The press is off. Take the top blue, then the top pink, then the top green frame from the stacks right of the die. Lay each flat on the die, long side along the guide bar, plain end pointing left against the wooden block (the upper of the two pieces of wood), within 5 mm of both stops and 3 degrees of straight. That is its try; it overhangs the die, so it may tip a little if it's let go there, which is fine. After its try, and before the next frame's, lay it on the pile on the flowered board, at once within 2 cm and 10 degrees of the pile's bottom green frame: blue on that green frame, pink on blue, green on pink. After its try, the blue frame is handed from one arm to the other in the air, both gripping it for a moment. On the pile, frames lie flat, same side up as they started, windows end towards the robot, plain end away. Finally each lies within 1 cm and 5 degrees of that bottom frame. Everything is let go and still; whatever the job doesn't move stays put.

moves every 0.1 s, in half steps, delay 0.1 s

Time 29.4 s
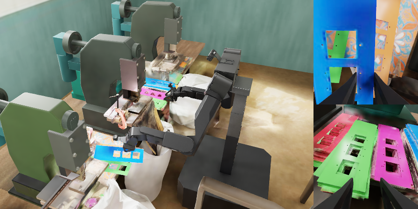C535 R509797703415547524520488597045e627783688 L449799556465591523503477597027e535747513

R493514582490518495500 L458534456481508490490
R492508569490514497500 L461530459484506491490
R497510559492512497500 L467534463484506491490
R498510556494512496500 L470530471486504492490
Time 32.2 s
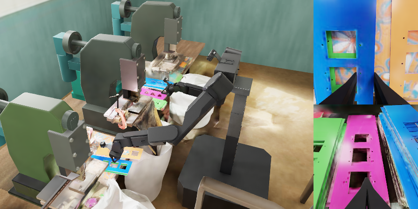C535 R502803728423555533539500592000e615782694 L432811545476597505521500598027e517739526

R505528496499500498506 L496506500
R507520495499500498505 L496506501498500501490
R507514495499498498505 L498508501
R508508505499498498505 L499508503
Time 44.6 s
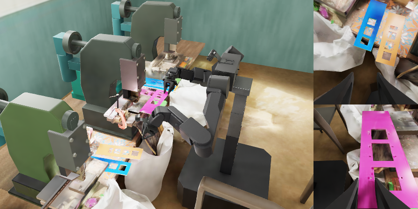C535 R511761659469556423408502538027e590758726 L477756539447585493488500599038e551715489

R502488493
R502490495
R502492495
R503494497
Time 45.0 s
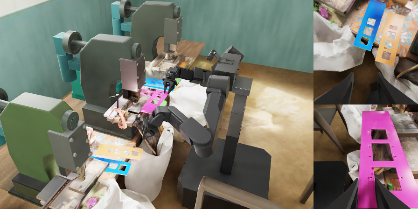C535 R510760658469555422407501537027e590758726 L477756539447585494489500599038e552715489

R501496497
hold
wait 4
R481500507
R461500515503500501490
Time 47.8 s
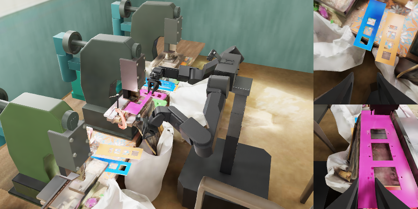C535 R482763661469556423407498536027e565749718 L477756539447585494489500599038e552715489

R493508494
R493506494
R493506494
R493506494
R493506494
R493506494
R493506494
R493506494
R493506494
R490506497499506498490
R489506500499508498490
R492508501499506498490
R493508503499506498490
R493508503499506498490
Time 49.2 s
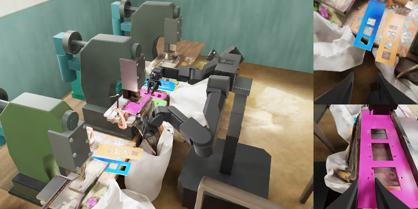C535 R482763661469556423407498537027e565749718 L477756539447585494489500599038e552715489

R493508503499506498490
R493508503499506498490
R493508503499506496490
R493508503499506496490
R493508503
R493508503
R493508503499506496490
R493508503497506497490
R493508503
R515500501497502497490 L501500508508496503510
R538492498497500497490 L503500518515492505510
R561492498 L508504531519492505506
R580504495 L509508539523492504500
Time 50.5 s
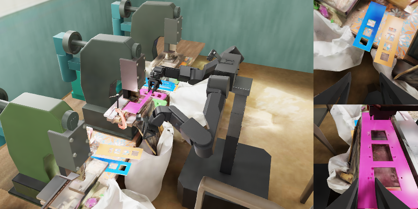C535 R484759660468554422407499537027e568750718 L478756540446584495484496599047e552718489

R588514501504498499490 L507500540524492506500
R562514506 L503498529517494506500
R560512505 L503498529517494506500
R569514501 L501496532520492507500
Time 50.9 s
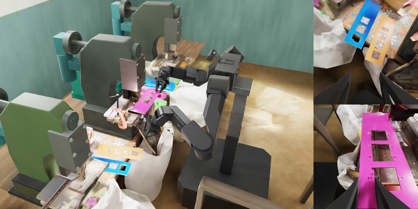C535 R497758658469554422407498536027e578755722 L480757545444583502479483596047e553726492

R589520502 L502496540524492508500
R563516508 L503498529517494506500
R557508504503502501490 L501496530517494506500
R564510499503504503490 L502496533520490507500
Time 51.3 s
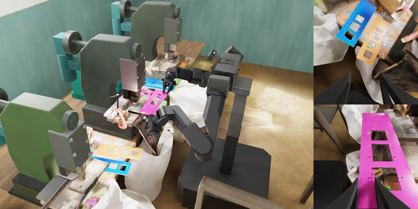C535 R509759656470555422406498535027e588759724 L481758550441581508474471592047e554734495

R582518496505502502490 L503494542525490510500e507574540
R556520502506502500490 L503496531517496506500e508556531
R515522484512508515490 L504500537524492506500
R486532463519512527490 L503496542528486511500
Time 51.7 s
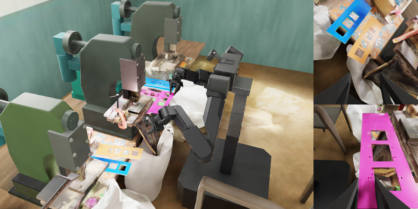C535 R521760653470554421406497534027e597762724 L482758555438577514470460587047e556744500

R500518455504504516490 L502494540523492508500
R498516449504502516490 L507496540524492506500
R481530456516510526490 L504490537526486512500e513574568
R490526463508508514490 L504496539523492508500e515572567
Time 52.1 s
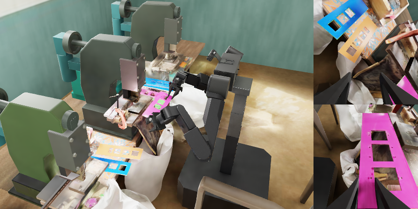C535 R517763647455556430411475538027e597769716 L484758560434572519465448578047e557753506

R496516446503502514490 L510506548527494504500
R481526456514508527490 L502492538528486511500
R491524461508506514490 L504494537524490508500
R501524448505502513490 L505496541524490508500
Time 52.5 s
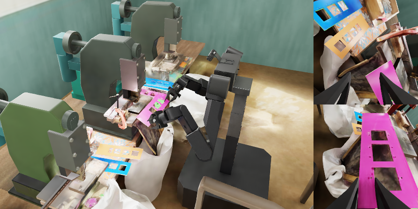C535 R511768638440553440420455540027e597776702 L485758569427564526462432563047e562768522

R483530451516506526490e511518457 L503490535526484512500e527562605
R495528455507504512490 L507496540526492505500e524558602
R505528440507500512490 L507500547527494504500
R484532448514508525490 L499490530526484512500
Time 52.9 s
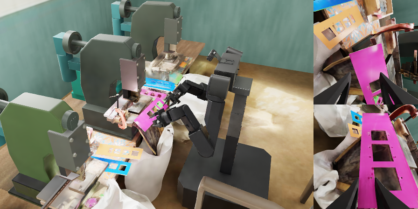C535 R507770630430547446430439538027e597779694 L487758575423557529461422549047e568779539

R500532451509502512490 L506498538526490505500
R502540444510500509490 L502504551523494504500
R482544453516508520490 L493502548518490508500e535522624
R495550455512504508490 L503512557524494501500e535520619
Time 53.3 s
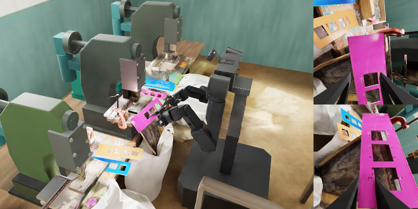C535 R502770622419536453446424535027e597781689 L487757580416547528463414536047e574784554

R502552454508502505490 L494518545516496498500
R492544469511506511490 L485518527
R495550464511504506490 L488524535
R503542473506502500490 L493520533505502496500
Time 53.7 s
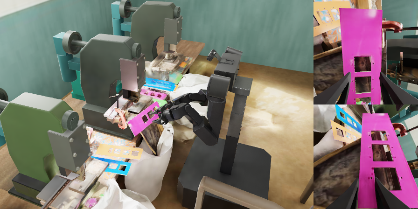C535 R500773615414530458455417532027e595781685 L487758586414543528464411529047e579786569

R503540480506502498490 L492518531503504497500
R501534485507504502490 L492518531503504497500e496500501
R501538480507502502490e496500495 L493520533504502494500e495500498
R502536482507502502490e497500497 L492516524
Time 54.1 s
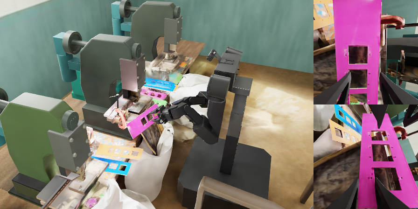C535 R498776610412526460461413530027e594782682 L486760590414543529464410526047e580786572

R502536493508500499490 L491512516
R497530497506502500490 L492512518
R495524493508504503490 L493514522
R496524489508504503490 L493514526e498500494
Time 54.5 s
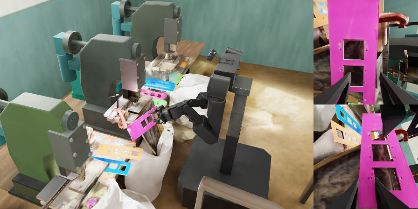C535 R498778608411525461463412529027e594782682 L485761591414544528463411527047e579786572

R500524489506502500490 L494514524e496500489
R500522496 L495510515
R501520502e498498505 L496510506
R501520502 L497510508
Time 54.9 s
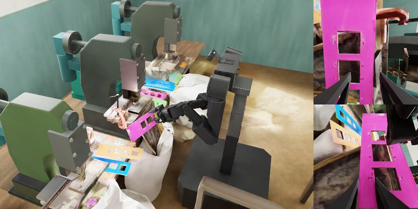C535 R498779606411524462465411528027e593782680 L485761594415543529464410526047e579786571

R500518504 L497510508
R498520507 L497508508
R500516506 L498504505
R501510504
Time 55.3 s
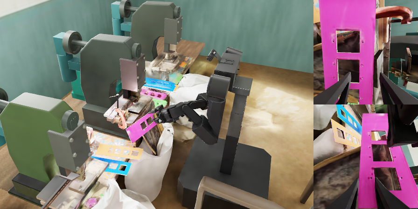C535 R498780605411524462464411527027e592782680 L484763594415544530463411526047e579786571

R501504502
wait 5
L493504505501504502500
L486508508503504501500
L485514499501502497500
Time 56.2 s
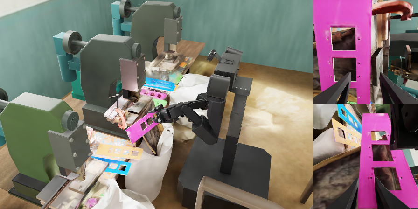C535 R498781605411525462464411527027e592782680 L484763596416543532464410527047e579786571

L484510498e489500487
L488502496e487500483
L487498494499500503500
L485500501503504501500
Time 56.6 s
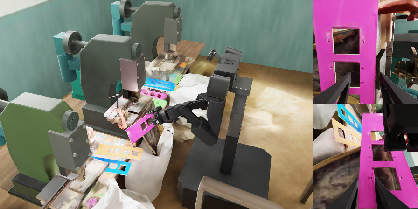C535 R498781605411525462464411527027e592782680 L482766596417544533463411527047e578786569

L484506502
L485502495
L493498494e492498486
L495496493e494498485
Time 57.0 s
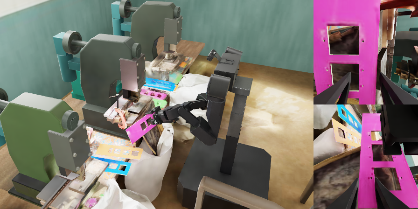C535 R498781605411525462464411527027e592782680 L480767598418545536463411526047e577786569

L496494489
L499496496
L499496496
L499496496
L499496496
L499496498
L499496498
hold
L499498498500500500460
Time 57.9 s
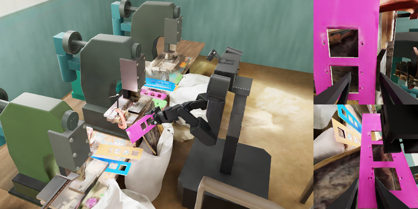C535 R498781606411525462464411526027e592782680 L480767597418544535463411526047e576786567

L499498498500500500460
L499498498500500500467
L500500500500500500474
L500500500500500500474
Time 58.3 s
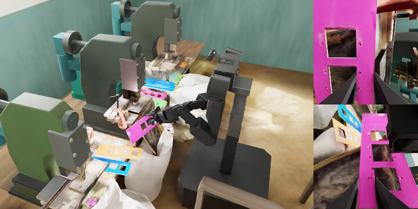C535 R498781605411525462464411526027e592782680 L479766597417544535464411526027e576786567

L500500500500500500474
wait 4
R500498500498500501520
R500500500500500500520
R500500500500500500518
hold
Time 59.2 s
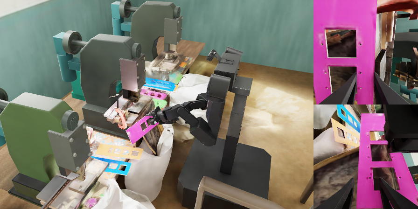C535 R498781606411524463464410527042e592782680 L479767597418544535463411526027e576786567

hold
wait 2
R520498512
R535494525497502499500
R543496552488512496500
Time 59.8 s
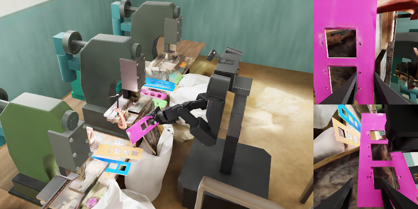C535 R499780607411524463465410526045e594782681 L480767597418544535463411526027e576786567

R543504563478518493500
R534508549482514492500
R521510554482518492500 L498506488495506498490e489496459
R515502561474522493500 L495512476490512495490e481492434
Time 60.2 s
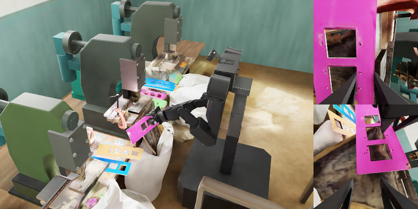C535 R504780618408524470466414537045e604783685 L479767597418544536463411526027e575786565

R520512569470526490500 L490522450476518494490
R520518574472526489500 L487534445473522491490
R519516572473526491500 L484542436468524489490
R517512573473526491500 L488548436469524486490
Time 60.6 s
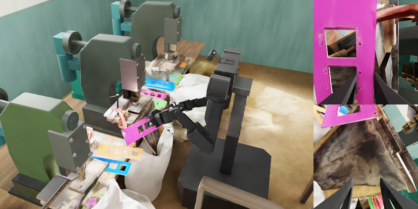C535 R506782629405524480469423556045e613784685 L477767590423550540466415541027e570783550

R519514572470526490500 L483550440471524485490
R519512572473526491500 L480552443471522485490
R515514567473526491500 L470554445471522485490
R511514562474526493500 L464558450470522484490
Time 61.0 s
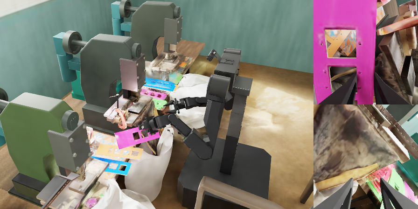C535 R507784643404526492477437574045e621785683 L473774578434563541471428563027e564773529

R510510537483516496500 L474544465480510488490
R504514528481516495500 L467536470484512491490
R497518531474520493500 L461540472481522490490
R497518525480516493500 L464534462481510490490
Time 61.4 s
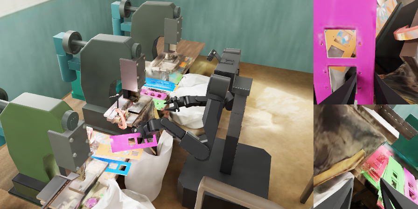C535 R507785655404529503487449585045e625785681 L467783571446574539479443579027e557764519

R499524524479516491500 L464536456481508490490
R496534534474522488500 L462542468479520489490
R497528525482518492500 L467536465481510490490
R495530521480516493500 L464532456480508493490
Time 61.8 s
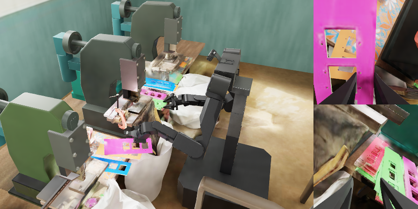C535 R506786662406533511497460592045e625785677 L460789565455582534486455588027e549757514

R495532532473520491500 L462542461477518490490
R496528527480516493500 L466534462482510492490
R495526526480516493500e489502494 L463532454480508493490
R491530533475522490500e483502494 L462542457475518490490
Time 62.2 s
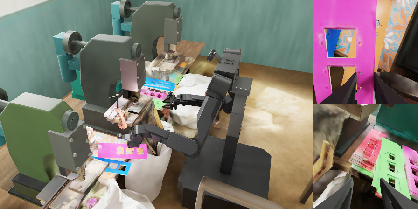C535 R505790667409537516505471595045e624786674 L454794560461587529493466594027e542751512

R488518526485516495500 L464532462482510492490
R487516527481516496500 L462532457482508492490
R489522528476518492500 L461540459477516490490
R489520528483516494500 L465532464482508492490
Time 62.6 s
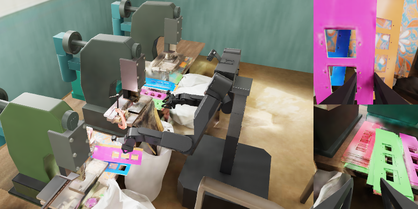C535 R504793673412543521515483597045e622786673 L448799554467592521506479598027e534746514

R488516524481516496500e477500507 L469526469486504492490
R489522521479516495500e478500510 L474532478486508492490
R486518520487510494500 L469526482487506494490
R495516510490506495500 L483520496494502496490
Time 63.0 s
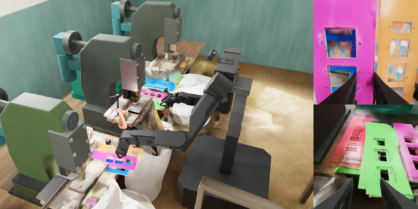C535 R501795680417549527528495596045e617786673 L440804547473596511514493599027e526742518

R495518510490508495500 L491522504496504495490
R494520513490508495500e488498513 L490522502493506494490
R491516510490506497500e485498516 L485518501494502496490
R491512504495502498500 L486514503497502497490
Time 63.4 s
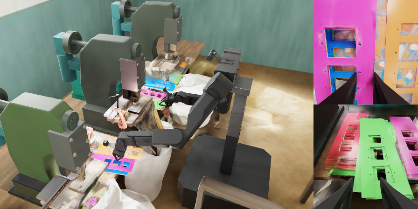C535 R500797684419552528533500594045e615786674 L437806545475597508518497598027e522740520

R498516501495502498500 L495514504
R499518503494502496500 L495514504497502497490
R495518504494502496500e490498519 L491514505497504497490
R492516507494504496500e486496520 L488514507497504497490
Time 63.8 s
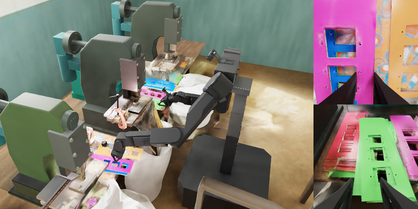C535 R499798684420553528535502594045e613786675 L435808544477597506520499598027e520739522

R495514504 L492512507
R499512496 L498510507
R502514493 L501510508
R502512493 L502508510
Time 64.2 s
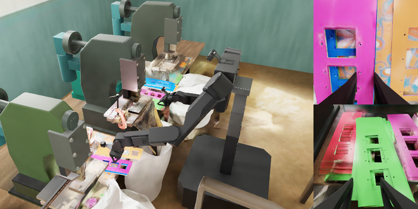C535 R498799686421554530536502593045e611785677 L434808544477597505521500598027e518739524

R502512493 L500506511
R502512493 L501506513
R500508496 L499504509
R501504497 L500502504
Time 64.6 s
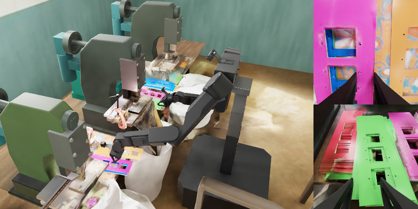C535 R498800685421555529536503593045e611785677 L434809545478597505521500598027e518739525

hold
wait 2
R498508501500492500500 L496506500
R496514500500488500500 L492510501497500499490
R497516510504488499500 L493510503
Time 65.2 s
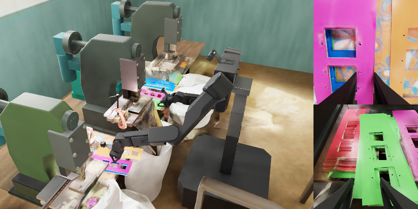C535 R497800684421555526534505594045e612785677 L433810545477597505521500598027e517739525

R494510507502490499500 L493508505
R492508507 L496512500
R493510503 L497514497
R496512501 L499514498
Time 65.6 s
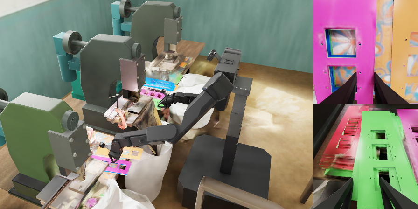C535 R497804685419555522528503596045e612785681 L432812545478597504521501598027e515739528

R498506501 L500508500
R498506501 L503504501
R498506501 L503504501
R498506501 L503504503
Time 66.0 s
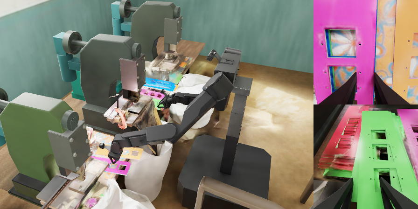C535 R496804685419555522528503596045e612785682 L431812545478597504521501598027e514738529

R500506500 L503504501
R500506500 L503504501
R500506500 L503504501
R500504500 L503504501
R502504499
R502504499
R502504499
R502504499
R502504499
R502504499
R502504499
R502504499
hold
R500502500500500500460 L501496502499500498514
R500502500500500500460 L501492502499500498513
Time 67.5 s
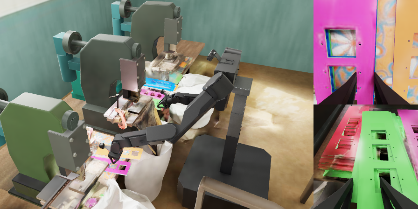C535 R496804685419555521527503596045e612785682 L431812545478597504521501598027e514738529

R501502502500500500469 L501492502500502500512
R501502502500500500474 L499494503
R500500500500500500474 L496492500
R500500500500500500474 L496490500
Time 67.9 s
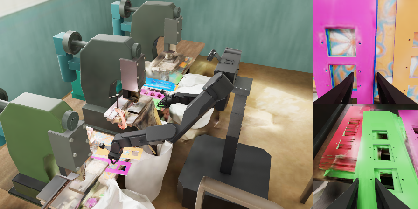C535 R496804685419554521527503596027e612785682 L432813545479598503521501598038e514738529

L497492499
L497492497
L497492497
L499492496
L499494496
L497496497
